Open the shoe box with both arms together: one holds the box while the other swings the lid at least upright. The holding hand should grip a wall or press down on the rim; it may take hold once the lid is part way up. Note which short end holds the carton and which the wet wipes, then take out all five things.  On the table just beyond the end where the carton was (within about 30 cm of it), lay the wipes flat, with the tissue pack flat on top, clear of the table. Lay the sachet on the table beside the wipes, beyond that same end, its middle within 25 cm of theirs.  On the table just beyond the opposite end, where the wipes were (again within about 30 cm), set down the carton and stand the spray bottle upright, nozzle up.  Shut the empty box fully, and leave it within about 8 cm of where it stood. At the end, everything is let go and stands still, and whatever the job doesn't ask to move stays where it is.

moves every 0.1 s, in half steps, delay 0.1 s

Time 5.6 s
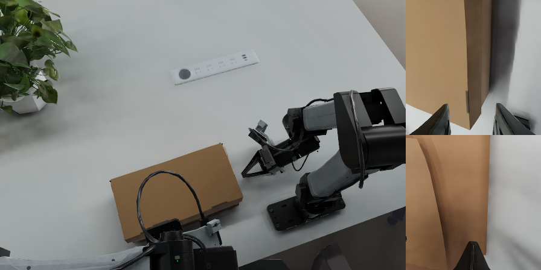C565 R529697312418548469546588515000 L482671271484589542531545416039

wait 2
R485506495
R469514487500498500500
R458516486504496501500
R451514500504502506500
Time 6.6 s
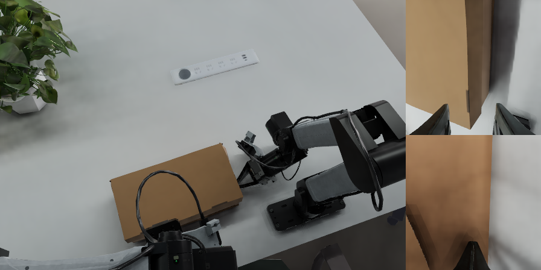C565 R523701305422552465550585514000 L482670271485590542531545416039

R482478521508504513500
R484466516508502513500
R485456514508502513500
R487450506502500511500
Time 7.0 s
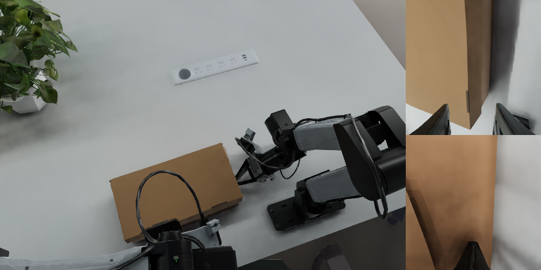C565 R522700307421552468550585515000 L482670271485590542531545416039

R489446502499500510500
R489440501499498510500
R491430497499498510500
R492424493499498510500
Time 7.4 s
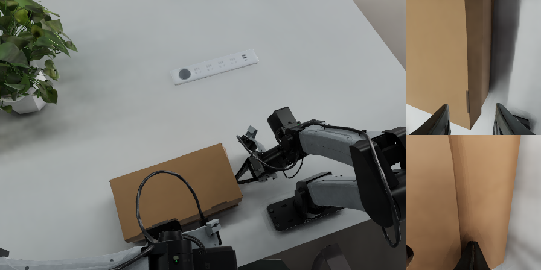C565 R522695306420552469549585516000 L482670271485590542531545416039

R489418490497498509500
R484414490497498509500
R480410497497500509500
R476406502495500509500
